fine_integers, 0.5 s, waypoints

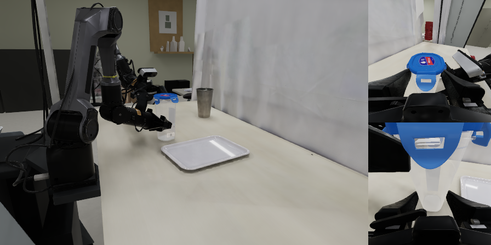R 279 -46 68, 81 45 -38, 48 -88 -1, 65. L 288 -8 154, 41 -87 -26, -91 -42 -1, 72. Camera 48 -833 323, 36 88 -29, 93 -38 0
27943,-4628,6839,-23248,-5910,-15553,6501,28801,-765,15403,17516,-11364,13481,7177

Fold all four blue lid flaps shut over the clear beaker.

27698,-4484,6797,-23215,-5975,-15567,5586,29342,-1981,14727,17537,-11335,13505,7272
